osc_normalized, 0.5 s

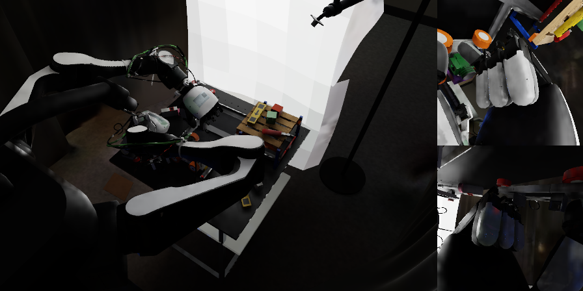R 292 166 80, -20 80 -56, -98 -11 19, 74, tips 33 119 72, 36 21 79, 23 74 6, 39 72 -7, 54 70 -19. L 463 45 58, -50 3 -87, -5 -100 0, 13, tips 36 -93 72, 35 -53 74, 19 -74 13, 34 -73 -1, 49 -73 -14. Camera -164 -429 899, 55 34 -77, 53 -85 0

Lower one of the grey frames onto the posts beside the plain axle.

[0.017, -0.265, 0.227, 0.198, 0.352, 0.056, 0.35, 0.000, 0.000, 0.000, 0.000, 0.000, 0.000, 0.000, 0.000, 0.000, 0.000, 0.000, 0.000, 0.000, 0.000, 0.000, 0.002, 0.001, -0.001, 0.006, 0.005, 0.007, 0.77, 0.000, 0.000, 0.000, 0.000, 0.000, 0.000, 0.000, 0.000, 0.000, 0.000, 0.000, 0.000, 0.000, 0.000, 0.000]
